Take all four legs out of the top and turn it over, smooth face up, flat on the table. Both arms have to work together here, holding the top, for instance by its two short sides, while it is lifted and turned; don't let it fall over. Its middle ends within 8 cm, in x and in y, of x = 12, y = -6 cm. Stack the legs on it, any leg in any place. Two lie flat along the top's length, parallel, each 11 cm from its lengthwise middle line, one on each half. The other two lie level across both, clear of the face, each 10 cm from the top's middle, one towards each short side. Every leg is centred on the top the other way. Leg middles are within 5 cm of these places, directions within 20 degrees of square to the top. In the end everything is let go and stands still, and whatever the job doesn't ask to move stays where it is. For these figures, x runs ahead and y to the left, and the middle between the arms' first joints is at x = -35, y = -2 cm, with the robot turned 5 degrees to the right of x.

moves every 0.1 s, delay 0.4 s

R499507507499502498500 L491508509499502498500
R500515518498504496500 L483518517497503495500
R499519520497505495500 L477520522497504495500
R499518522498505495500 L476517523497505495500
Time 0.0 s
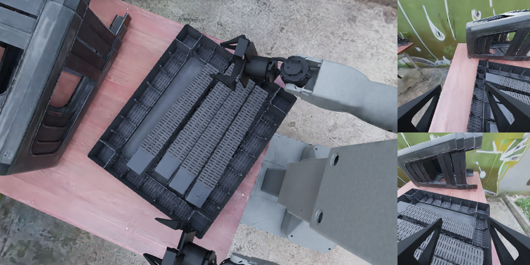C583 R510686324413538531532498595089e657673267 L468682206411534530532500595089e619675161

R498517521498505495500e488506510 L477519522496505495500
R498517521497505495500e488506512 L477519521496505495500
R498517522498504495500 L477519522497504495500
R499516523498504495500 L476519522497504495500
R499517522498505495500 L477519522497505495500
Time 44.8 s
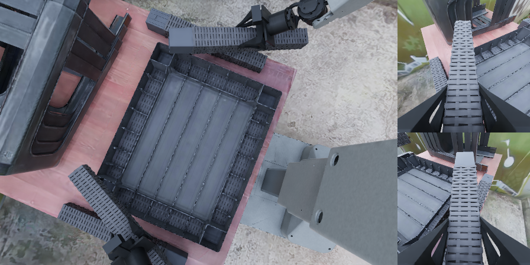C583 R527702348418557495492497600057e651603376 L444700207445560558574503567056e563661114

R484500508500508502490 L493502492501493500490
R476497511500511503490 L488500488502489501490
R483499507500507502490 L493500492501492501490
R487497504500504502490 L494499493500495501490
R481499507499508502490e497529485 L493502494501493500490
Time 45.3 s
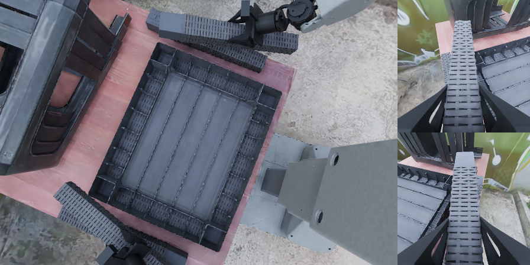C583 R518702354416554510510498599057e654615371 L438701200435558549562503578056e567665118

R472501514499513502490e491546477 L486502487501486500490
R473499509499511503490e491541479 L489501491501489501490
R482498504499506502490e492526487 L498502501501496500490
R483508504498505498490 L496510499499496497490
R482517509498507495490 L492517493497492494490
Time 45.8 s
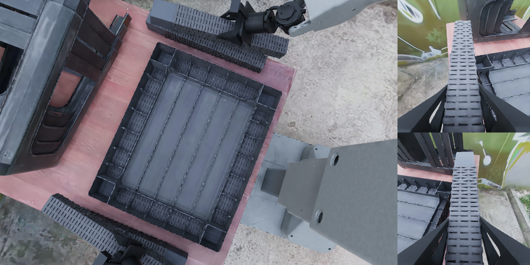C583 R511703358418553521524499597057e652627365 L434701195428558538549503587056e569669124

R483512506498506497490 L491511495498494496490
R491512501498502497490 L495511501499498497490e492501504
R496513499499500497490 L496512502499500497490e490498498
R497513501500500497490 L494512497498499498490
R496511501499500497490 L494509495498499499490
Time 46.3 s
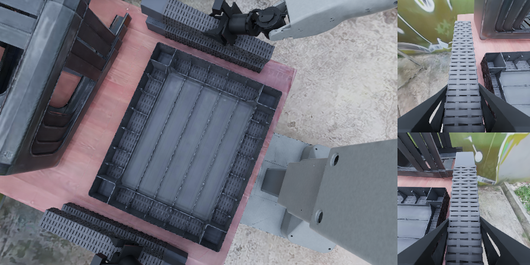C583 R503708361423557529536501593057e648641358 L433708193429563530539501592056e570672130

R497510500 L496506499498499499490
R496506501500500499490 L497505500498500499490
R497506500500500499490 L497505500499500499490e491496494
R497507499500499498490 L496505499499500499490e490495493
R498508499 L495504497499500499490
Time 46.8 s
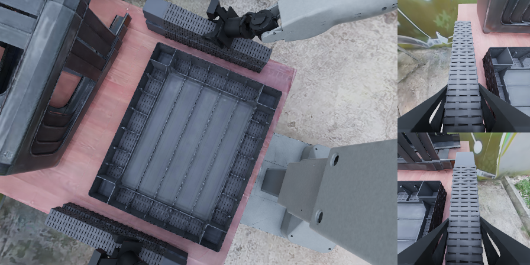C583 R503714360427563528536501593057e645645356 L433714194432568529539500592056e568672131

R498506500500499498490 L494502496
R499504500 L496501498
R499503499e500505496 L498500498
R499503499e500505496 L498499499
R501506495 L498499499
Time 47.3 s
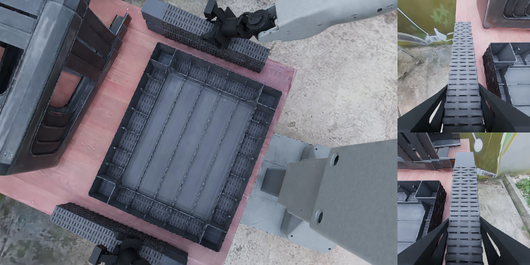C583 R501715361427563527536501593057e643646355 L433717194434570529539499592056e566672130

R501504497 L498499499
R501504498 L498499499
R501503498
R501503499
R501502500
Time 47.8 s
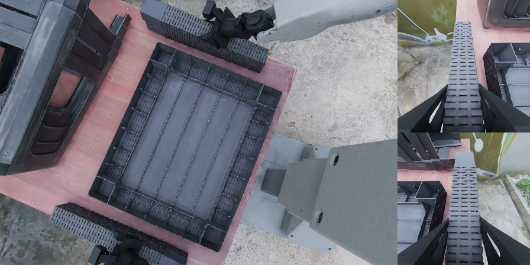C583 R501715360428563527536501593057e643647355 L432717194434570529539499592056e565672130

hold
R500501500500501500518 L500500500499500500519
R500501500500501500518 L500500500499500500519
R500500500500500500514 L500500500500500500515
hold
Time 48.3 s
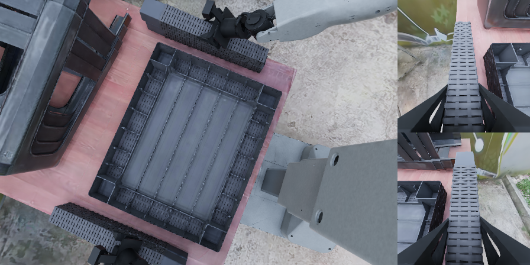C583 R501715360428563527536501593057e643647355 L432717194434570528539500592056e565672130

R500498502 L502502500
L502502500
L501502500
R500487500501500502500 L500489501501500501500
R499475500501500504500 L501476501501500503500
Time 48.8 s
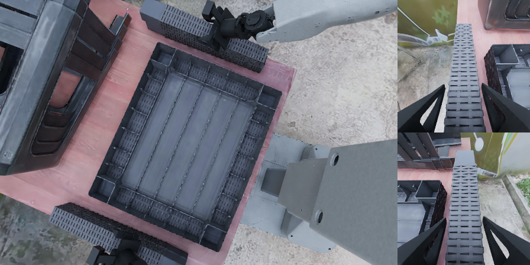C583 R501716360428564527536501593073e643647355 L431716194433569528539501592073e565671130

R495475496502496504500 L499474507501504505500
R491480493503492504500 L499480511501508505500
R485489489503487501500 L499492518499513502500e479485479
R480496486503484498500 L497497524497516500500e469482480
R475499486503483496500 L491495526496518500500
R472496489503483497500 L485492523496517501500
R472495489503483497500 L486493524495518501500
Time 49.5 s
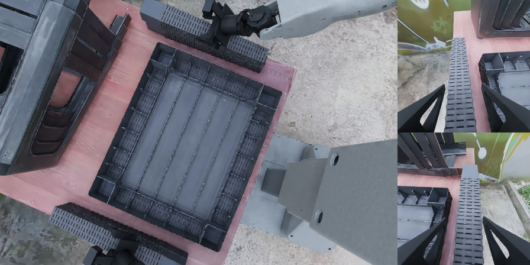C583 R498707356422559520526500597073e642644358 L433709199433565536549502587073e561668126

R473496489504483496500 L490496526496518500500
R472497489504482496500 L489496526496518500500
R471496488503482497500 L488495526496517500500
R470495489503483497500e467505501 L487494527496517500500
R470496486502483497500e466506499 L487493527496517501500
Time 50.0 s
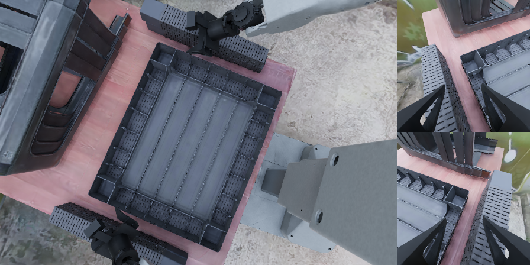C583 R487709346425566497492496600073e631643361 L432710215451570552576505565073e545661122

R471498482502483497500 L487493528497518501500
R472499482502483496500 L488494529497518500500
R470496485503483496500 L488494529496517500500
R468494486503483497500 L488493533497518500500
R467494484502482497500 L490493535498518500500
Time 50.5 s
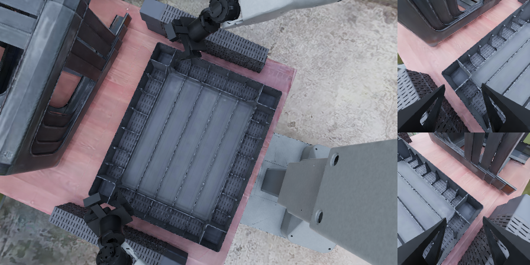C583 R476711338435572476460493591073e616643363 L431711229472575560593506536073e528655127

R467495483502481497500 L490493535498518500500
R467496482502481497500 L490495533497518499500
R467495481502481497500 L490496533497518499500
R475494488502489499500 L491493523499510501500
R478495489501491500500 L493495521499509501500
